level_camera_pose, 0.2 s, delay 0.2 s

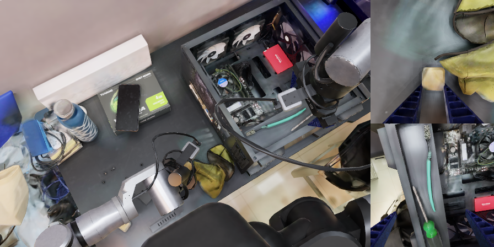R 299 794 299, -10 99 -3, -35 -1 94, 102. L -1 1080 179, 24 91 34, 82 -1 -57, 32. Camera 1095, 0 95 30, 100 0 0
R575699325490599497465499594102 L500770295524591534582499443032

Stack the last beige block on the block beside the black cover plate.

R575699325490599497465499594103 L493761296524591535582500443000
